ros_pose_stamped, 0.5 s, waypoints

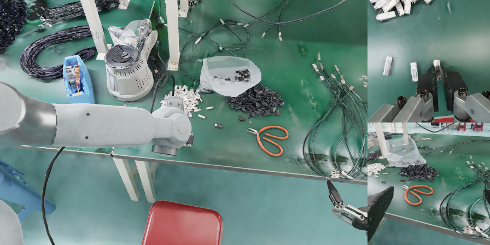R 422 -323 192, 94 27 -21, 28 -96 0, 100. L 565 90 16, 38 -2 -93, -4 -100 0, 6. Camera 109 21 835, 54 7 -84, 12 -99 0
right_pose: {position: {x: 0.4223, y: -0.3233, z: 0.1922}, orientation: {x: -0.772, y: -0.108, z: -0.620, w: 0.088}}
right_gripper: {position: 0.1004}
left_pose: {position: {x: 0.5646, y: 0.0898, z: 0.0164}, orientation: {x: 0.981, y: -0.021, z: 0.191, w: 0.004}}
left_gripper: {position: 0.0064}

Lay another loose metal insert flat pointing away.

left_pose: {position: {x: 0.5640, y: 0.0874, z: 0.0120}, orientation: {x: 0.982, y: 0.001, z: 0.189, w: 0.000}}
left_gripper: {position: 0.0000}
